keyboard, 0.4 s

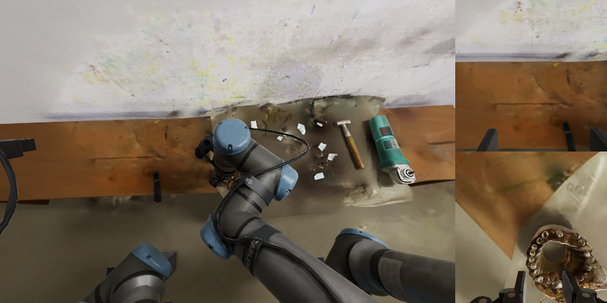R -4 641 131, -5 100 -4, 64 6 77, 39. L -398 313 119, -2 87 50, 100 0 5, 87. Camera 736, 1 95 33, 100 -1 0

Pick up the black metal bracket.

R> d53 r29 w56 k9 e26 j17
